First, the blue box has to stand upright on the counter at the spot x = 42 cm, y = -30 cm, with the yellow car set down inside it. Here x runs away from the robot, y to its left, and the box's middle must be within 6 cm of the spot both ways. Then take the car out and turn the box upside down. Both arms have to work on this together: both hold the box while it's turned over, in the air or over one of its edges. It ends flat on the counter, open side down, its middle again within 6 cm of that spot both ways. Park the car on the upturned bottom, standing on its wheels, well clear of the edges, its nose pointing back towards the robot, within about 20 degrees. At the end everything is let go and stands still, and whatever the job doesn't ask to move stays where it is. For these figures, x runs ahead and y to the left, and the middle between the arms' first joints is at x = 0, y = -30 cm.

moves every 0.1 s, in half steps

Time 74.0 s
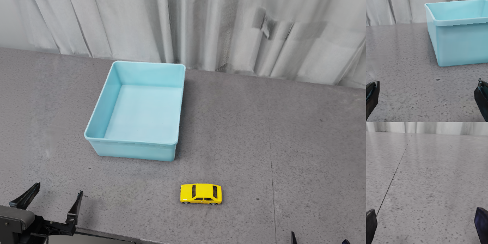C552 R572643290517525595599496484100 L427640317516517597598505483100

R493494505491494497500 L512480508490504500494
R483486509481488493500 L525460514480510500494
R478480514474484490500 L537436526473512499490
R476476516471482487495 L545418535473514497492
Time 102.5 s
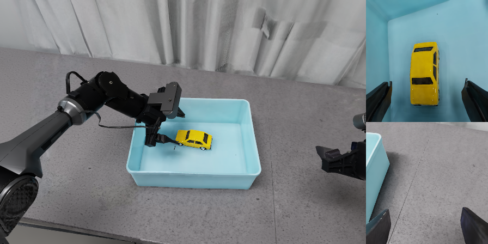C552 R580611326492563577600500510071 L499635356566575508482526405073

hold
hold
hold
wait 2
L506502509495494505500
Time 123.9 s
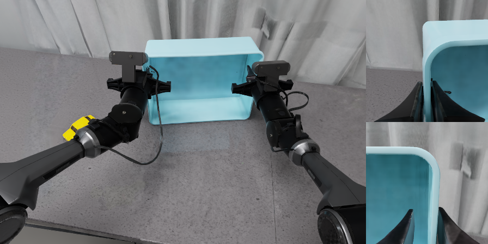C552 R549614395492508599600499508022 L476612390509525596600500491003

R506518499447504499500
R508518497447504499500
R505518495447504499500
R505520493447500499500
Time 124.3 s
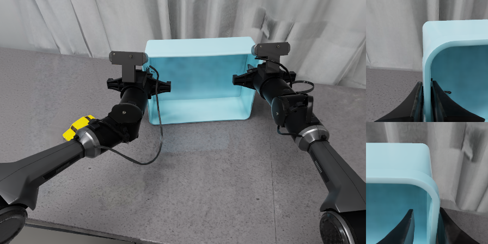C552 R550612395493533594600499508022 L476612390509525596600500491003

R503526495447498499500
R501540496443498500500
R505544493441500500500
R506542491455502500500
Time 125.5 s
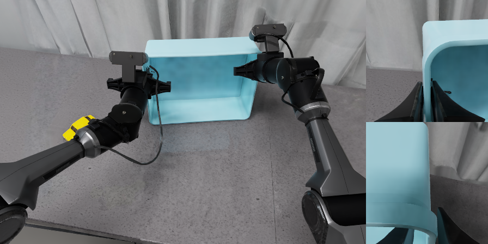C552 R550615395494562578600499509022 L476612390509525596600500491003

R498508498
R498506498
hold
hold
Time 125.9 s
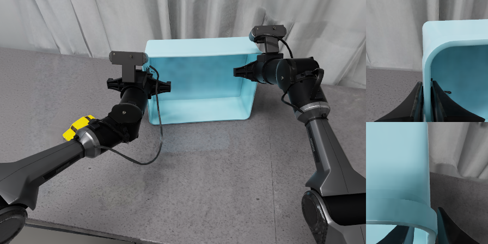C552 R550616394494563578600500508022 L476612390509525596600500491003

hold
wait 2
R498498500500500500491
R500498500500500500491
R500498500500500500487
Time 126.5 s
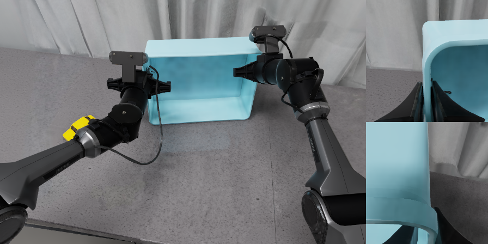C552 R550616394494563577600500508011 L475612390509525596600500491003

R500498500500498500489
R498498500500498500493
R496498501
hold
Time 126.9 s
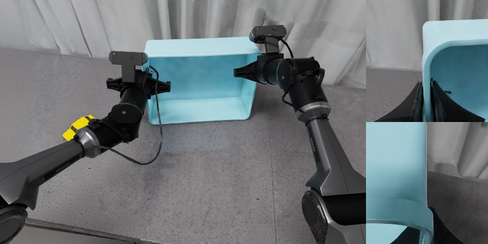C552 R550616394493563577600499509005 L475612390508525596600500491003

hold
R498476488511502502497 L502478489
R498452478521500502497 L502456477
R500438465535502502497 L502444463498500502500
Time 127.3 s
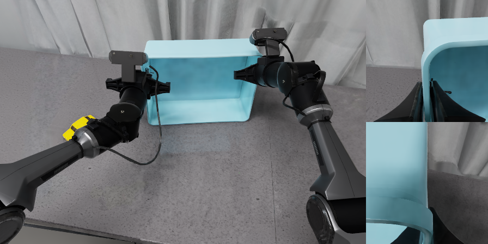C552 R550617391493562578600500509004 L475612389507528596600502492004

R502424463547502502497 L504432455
R502422465559502502497 L504434453504500501500
R503424469565500501497 L506440452506502501500
R505428471569500500497 L508450454508502501500
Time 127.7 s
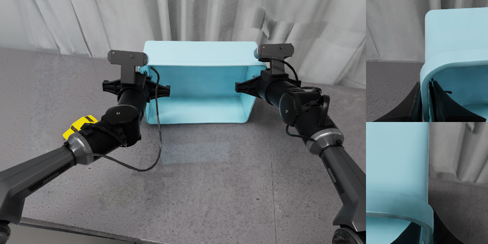C552 R550614384493545589600501508004 L475609382505532595600506493004

R505436471569500500497 L508460452506502499500
R506444464569500498497 L501470447506502497514
R505446460567500498497 L494476444506500497508
R505456459563500499497 L497492438505500493500
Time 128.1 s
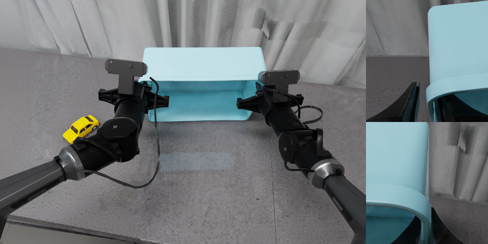C552 R550614378492520598600499508004 L474609373503533594599509493014

R503468459557500500497 L504508432505500491500
R504468467549500500497 L502508445507498493500
R505478469544500498497 L506510444508498490500
R504490467542500499497 L508514442508496490500
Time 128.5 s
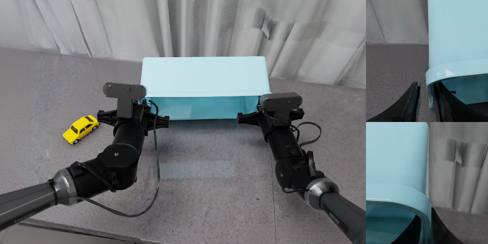C552 R551616372492501600600498508004 L474615362503534594600507494013

R504488475536500500497 L508504454508498490500
R501488482532500498497 L508498466509498492507
R499492484528500499497 L511494470509500492507
R499496484526498499497 L513494471509500492510
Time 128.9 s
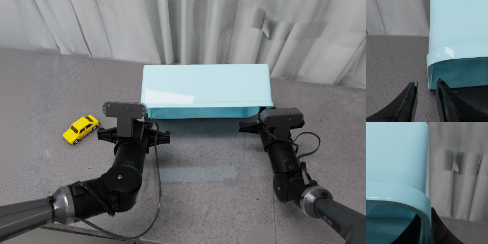C552 R551617369493490599600497507004 L474619354502534594600505496021

R497500484524498500497 L516492473509500492507
R498496488518498499497 L511486484509500494500
R497492494514498500497 L509480494509500494500
R497490496510498500523 L506478501510500496500
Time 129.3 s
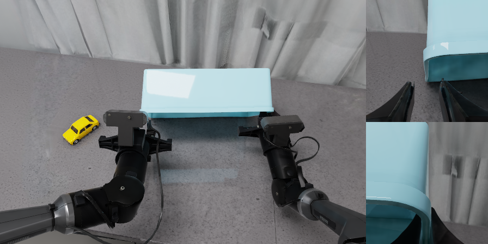C552 R551618367493485599600497507007 L475620351502534594600504496026

R497490496510498500523 L505478503508500497500
R498492498508500499516 L505478503508500497500
R498498498506500497500 L507478505508500497500
R496504501 L507480503508500497500
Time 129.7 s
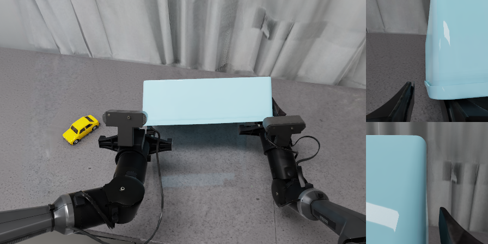C552 R552616367493481598600498507026 L476619351503532595600503496026

R496506501 L505484503506500497500
R496508501 L505488503
R497530492489500496500 L502496500
R497552484479498498500 L502500498
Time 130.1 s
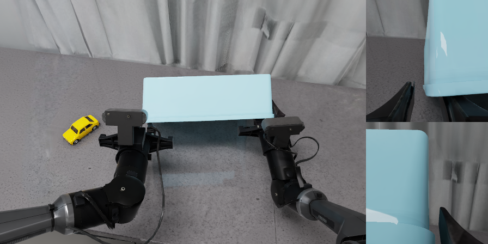C552 R551618366493482598600497507026 L476618351503530595600502496026

R501558459469498499500 L501508492
R501552437462500501500 L500514486498500500500
R501536423458500501500 L500528478490506502500
R500530421456500502500 L499540472485512505500
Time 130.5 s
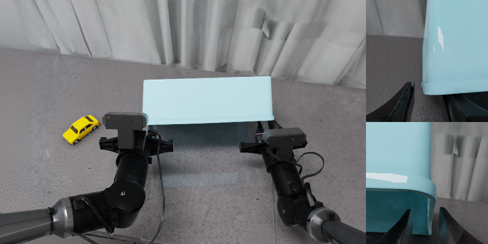C552 R551624356492501600600498508026 L477619349504531595600501495026

R504532430458500501500 L495558458476522504521
R505536438462500501500 L495574448470530505521
R504558442465502500500 L492584444468532506526
R502578445469502499500 L493586446469530508518
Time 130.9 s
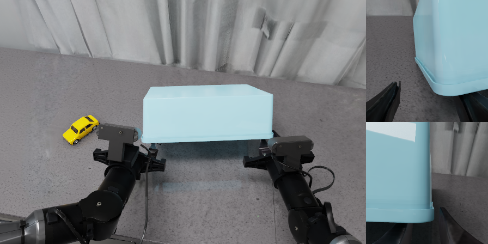C552 R552628346492518598600499508026 L475628341517543588598502480059

R503592449471502499500 L493588450471528507518
R502596451473500499500 L496590454471526507510
R503592459475500498500 L501588457473524507506
R504588463479500498500 L505584460474522505500
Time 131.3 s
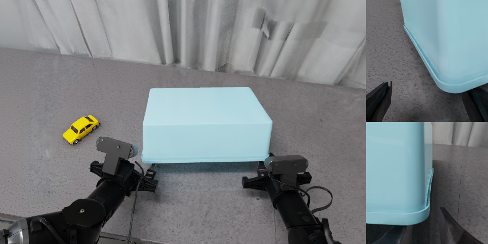C552 R552641338493530595600499508026 L473640335526555579594503467074

R501574473484500499500 L506572466478518502500
R500566480486500500500 L507562472480514501500
R501552482484500501500 L506550475484510501500
R500544480480500500500 L504542475484508501500
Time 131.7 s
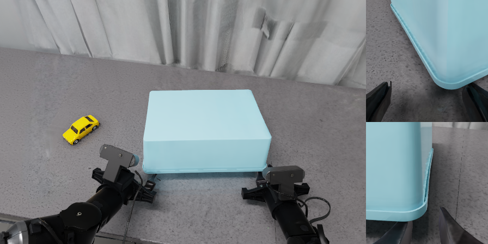C552 R553648334493536593600499508026 L473647331530560574592503460074

R501536473471498499500 L499534472484506503500
R500530465463496498500 L496528468484504503500
R502522463461496497500 L494522467482500501500
R504516465461496497500 L492520467482500501500
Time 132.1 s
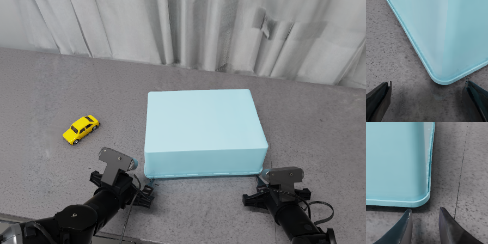C552 R552651329491550586599499510026 L472648329530564571591504459074

R504510477471498499500 L495522472484500501500
R506518475471500497500 L499518474486500498500
R505522473469500497500 L503518473486500498500
R507522472469502497500 L503516473486502498500
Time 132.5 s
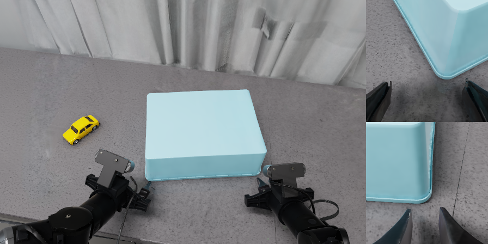C552 R552650326491559580599500511026 L469648326528566570592504460074

R507522472469502497500 L505516473486502498500
R505522471469502497500 L508514474486502498500
R505520471469502497500 L510512474486502498500
R505522473471502497500 L510512476487504496500
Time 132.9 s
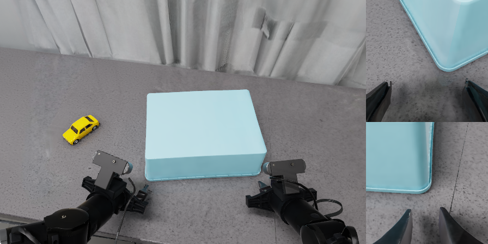C552 R553649324492567574599500511026 L468647324526568568592505461074

R504522477477502498500 L513514480489504496500
R503524481484502499500 L515516483489504496500
R503524485486502498500 L518518485489504496500
R504524487487500498500 L518518485489504496500
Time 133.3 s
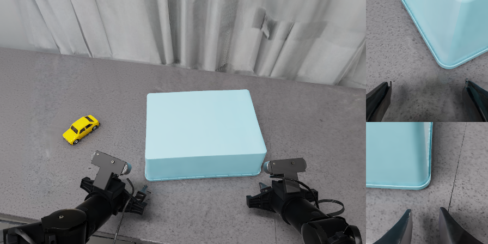C552 R553649323492569572599500511026 L467647324526569568592504461074

R504524487487500498500 L518516487491504495500
R502524487487500498500 L516514489493504495500
R502520489488502500500 L515510491495504497500
R503516491492502499500 L511510494
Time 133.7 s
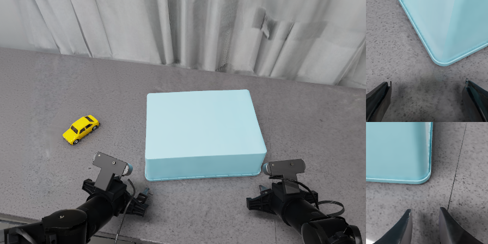C552 R553650321493572569599499511026 L469648323527570566592502460074

R501512496 L506508497
R500508498 L502504498
R500506500
R500504500
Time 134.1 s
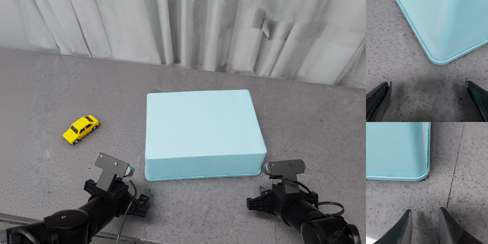C552 R553651321493573568600500510026 L470649322528571565591502459074

hold
hold
hold
R510478498 L484480503
R517454495 L470458505
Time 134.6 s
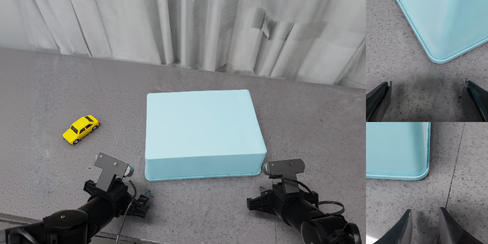C552 R554651321494574567599499511026 L469648322528571564591501459074

R529418493 L449424513
R539392491 L434400518
R546394496505500503512 L430414527502504500500
R546408498507500505512 L436438531502510498500
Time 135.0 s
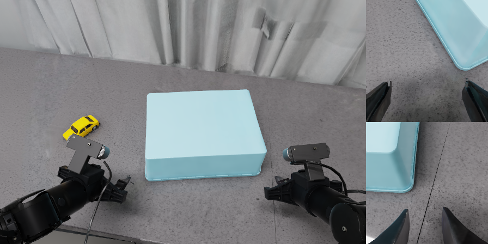C552 R561635321494573568599499510035 L456637325525573563592502461074

R543422501507498505506 L447454536504514497500
R543428505509498505512 L458464548509520492500
R544428508511500506511 L462468561514520489500
R544428510511500506506 L460470572518520487500
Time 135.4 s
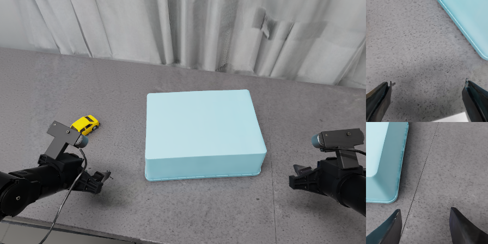C552 R571623323495570571600498510048 L446636330529577557588501453074

R526452508509500506500 L479470563518514487500
R517462507508498509508 L475472563516512487500
R520464509506498509508 L463476567514508487500
R524456512508498511500 L450478576514510487500
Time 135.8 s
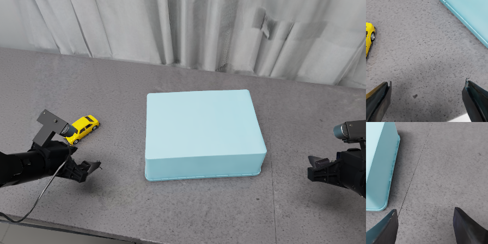C552 R577617324495567574600497509056 L438637337536575556584500445074

R512466510506498509500 L470474558514506487500
R503474508506498511500 L470474558514506485500
R499478506506498511500 L464476563511506484500
R501476508506498511500 L452476571513508483500
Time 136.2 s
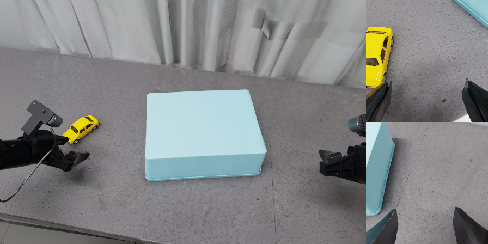C552 R581613325496566575600496509056 L430638345540574554580500440074

R495480507504498511500 L471472556513504483500
R490486504504498511500 L476470551513504483500
R486492502504498511500 L480470550511504484500
R484492503504498511500 L478470551513504483500
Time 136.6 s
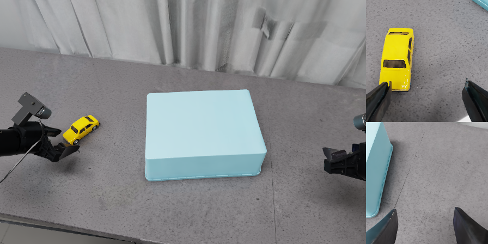C552 R582612325496565576600496508056 L422639352543574552577500436074

R482492503504498511500 L484468546513502483500
R484492503504498511500 L491464540513502483500
R486494502504498510500 L501462530513500481500
R490496502501498506500 L505460528513500481500
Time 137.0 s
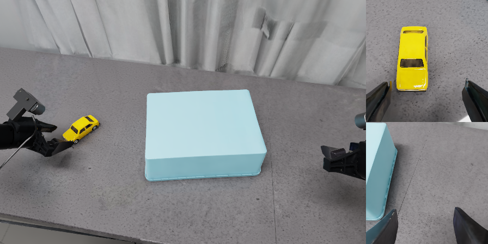C552 R581611326493564577600500509056 L418641355545573551575500434074

R494500501 L507460527513498481500
L505458530513498483500
L505458530513498483500
L505458528513498483500
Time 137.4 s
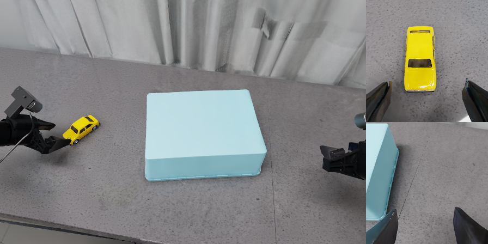C552 R580611326492564577600501509056 L416641358546573550574499433074

L507458527513500483500
L510458523513498483500
L516456520513498483500
L517456515513498483500
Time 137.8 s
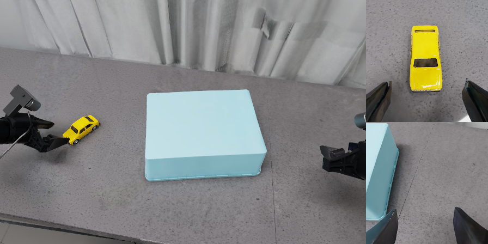C552 R580611326492564576600501509056 L414641359547573550574499432074

L519456515513498483500
L519456515513496483500
L519454517513496483500
L517458515514496485500
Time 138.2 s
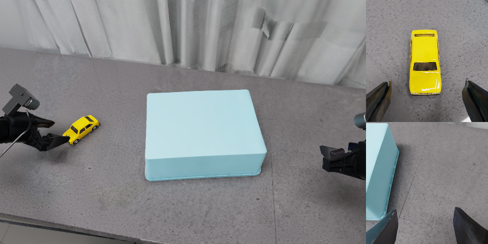C552 R580611326492564576600501509056 L415640360549571551574498432074

L514464512512496488500
L510474508509498492500
L507486505505498495500
L504494501
